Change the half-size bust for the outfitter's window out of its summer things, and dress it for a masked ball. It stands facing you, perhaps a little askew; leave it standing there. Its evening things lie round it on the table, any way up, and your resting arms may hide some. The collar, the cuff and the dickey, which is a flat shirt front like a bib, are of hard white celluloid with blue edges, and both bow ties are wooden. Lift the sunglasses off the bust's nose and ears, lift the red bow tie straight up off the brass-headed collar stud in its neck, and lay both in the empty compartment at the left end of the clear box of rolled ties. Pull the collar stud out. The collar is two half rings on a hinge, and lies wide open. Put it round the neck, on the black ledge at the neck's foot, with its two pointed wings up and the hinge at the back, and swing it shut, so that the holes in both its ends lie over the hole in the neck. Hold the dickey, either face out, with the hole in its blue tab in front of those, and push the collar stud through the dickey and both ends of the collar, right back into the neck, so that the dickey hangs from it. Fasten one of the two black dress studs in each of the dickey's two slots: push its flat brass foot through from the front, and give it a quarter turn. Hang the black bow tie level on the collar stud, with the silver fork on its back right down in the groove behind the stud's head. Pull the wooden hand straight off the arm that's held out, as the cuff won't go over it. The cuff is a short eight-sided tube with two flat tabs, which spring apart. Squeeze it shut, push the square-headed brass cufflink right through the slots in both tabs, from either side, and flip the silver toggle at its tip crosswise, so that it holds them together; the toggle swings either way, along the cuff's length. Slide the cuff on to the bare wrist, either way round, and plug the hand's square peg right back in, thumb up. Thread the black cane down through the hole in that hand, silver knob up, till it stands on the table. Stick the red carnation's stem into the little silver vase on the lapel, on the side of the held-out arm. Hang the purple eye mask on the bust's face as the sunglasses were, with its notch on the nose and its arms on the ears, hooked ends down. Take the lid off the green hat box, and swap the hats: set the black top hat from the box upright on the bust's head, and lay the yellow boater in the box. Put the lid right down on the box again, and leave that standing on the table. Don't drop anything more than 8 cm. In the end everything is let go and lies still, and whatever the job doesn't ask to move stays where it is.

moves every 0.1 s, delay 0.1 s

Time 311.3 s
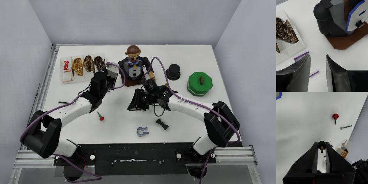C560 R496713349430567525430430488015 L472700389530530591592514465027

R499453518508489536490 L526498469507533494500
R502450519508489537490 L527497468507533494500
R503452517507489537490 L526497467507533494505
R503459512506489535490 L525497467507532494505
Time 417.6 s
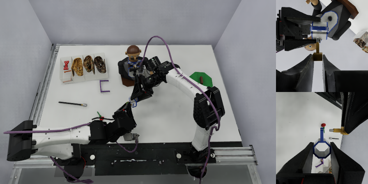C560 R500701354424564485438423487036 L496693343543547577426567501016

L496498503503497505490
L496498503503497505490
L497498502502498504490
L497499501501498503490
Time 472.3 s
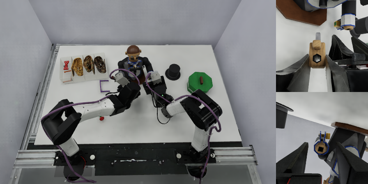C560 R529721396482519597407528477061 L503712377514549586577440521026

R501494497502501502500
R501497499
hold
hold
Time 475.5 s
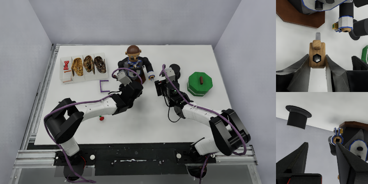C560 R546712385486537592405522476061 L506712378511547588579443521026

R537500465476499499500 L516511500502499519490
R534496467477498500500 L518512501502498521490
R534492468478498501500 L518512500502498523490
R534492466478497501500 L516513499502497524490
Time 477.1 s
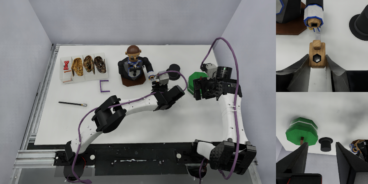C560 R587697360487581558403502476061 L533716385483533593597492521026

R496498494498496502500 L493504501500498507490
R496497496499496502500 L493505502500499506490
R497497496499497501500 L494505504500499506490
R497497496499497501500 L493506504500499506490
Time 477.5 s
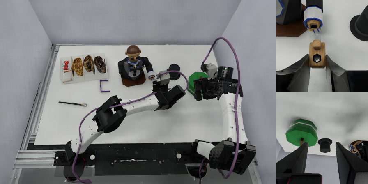C560 R587697360486581556403502474061 L534716385482532593598494521026

R497497496499497501500 L492506507500499505490
R497497496499497501500 L492507509500498504490
R498497496499497501500 L493507508500498503490
R498497498 L494508505500499503490
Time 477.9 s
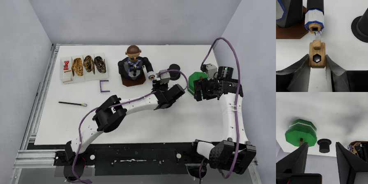C560 R586697359485582556404501473061 L532715387481532593598496521026

L497507502500499503490
L498507501
L497507500
L497507500
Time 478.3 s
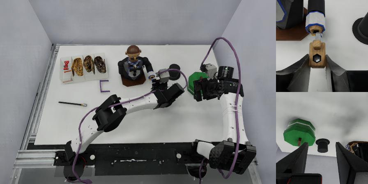C560 R586696358484582555404500471061 L532716388481531593598497521026

L497506500
L497504500
L497502500
L498500500
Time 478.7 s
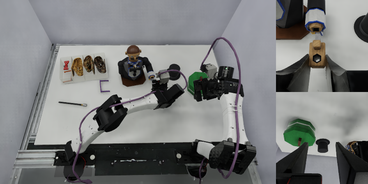C560 R586697358484582555404500471061 L532717388480532593598498521026

L498500500
hold
hold
hold
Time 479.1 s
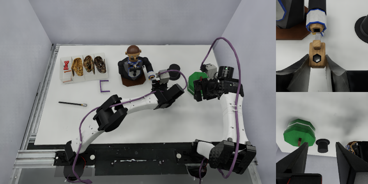C560 R586697358484582555404500471061 L532717388480531593598499522026

L499500502
L498500504
L497500506
L497500507
L499500505
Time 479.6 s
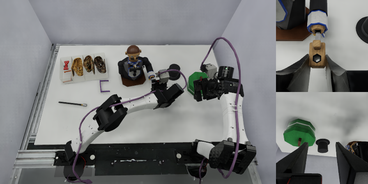C560 R586697358484582555404500471061 L531717389479531593597500522026

L501500503
L503500501
L503500501
L503500501
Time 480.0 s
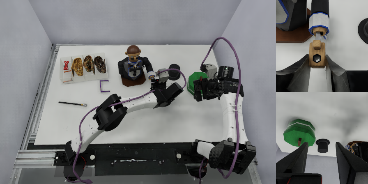C560 R586697358484582555404500471061 L530717390478531593597501523026

L503500501
L502501501
L502501501
L502501501
L502500501
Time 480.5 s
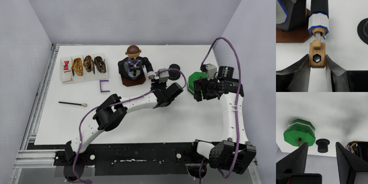C560 R586697358484582555404500471061 L530717390478531593597500522026

hold
hold
hold
hold
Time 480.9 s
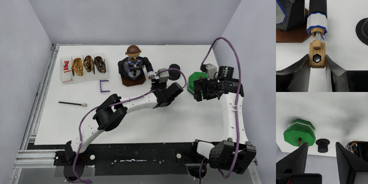C560 R586697358484582555404500471061 L531717390479531593598499522026

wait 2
L499501502
L498501503
L498501505
L497501506
L497501506
L497502506
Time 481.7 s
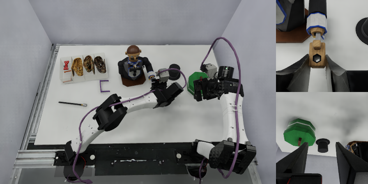C560 R586697359484582555404500471061 L531717390480531593598500521026

L497501506
L497501506
L498501506
L497501506
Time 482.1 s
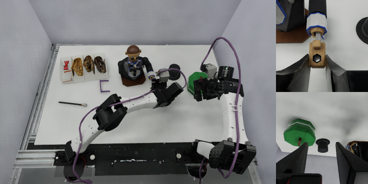C560 R586697359484582555404500471061 L531717390480531593598501521026

L498501505
L498501505
hold
L502500494
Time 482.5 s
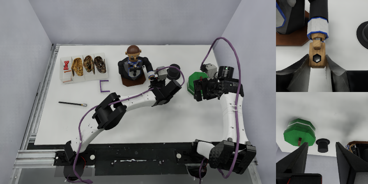C560 R586697359484582555404500471061 L530717393480532593597497522026

L502500492
L502500492
L501500494
L499500495
L499500495
L499500496
L499500497
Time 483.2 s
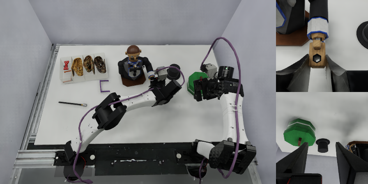C560 R586697359484582555404500471061 L530717393479531593597498522026

hold
L498500501
L498500501
L498500501
L498500501
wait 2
L499500504
L499499506
L500499506
L500499508
L500499510
L499499513
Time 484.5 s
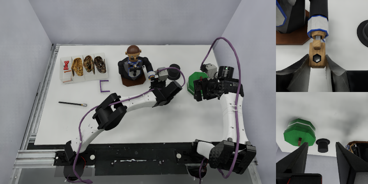C560 R586697359484582555404501471061 L530718392479531593598499522026

L499498516
L499498515
L500498513
L500499511
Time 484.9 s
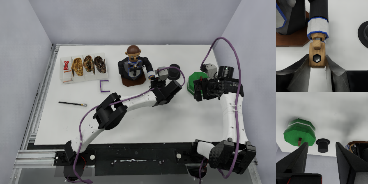C560 R586697359484582555404501471061 L530718393479531593597500522026

L500498510
L500498510
L500498510
L500499509
L501499507
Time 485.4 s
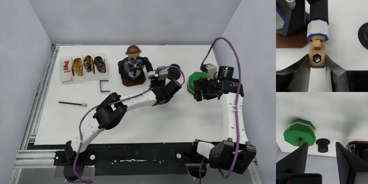C560 R586697359484582555404501471061 L529718395478531593597500523026

L502499503
L502499501
L502499499
L502500499
